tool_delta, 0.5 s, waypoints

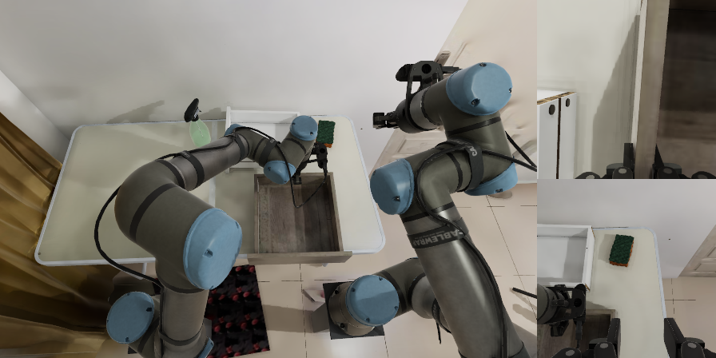R 289 588 476, -5 86 51, 100 3 5, 39. L 83 959 535, -1 100 5, 10 5 -99, 14. Camera 1028, -1 88 48, 100 1 0

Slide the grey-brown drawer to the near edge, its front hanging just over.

R500500500500500500499 L540497499500500500486
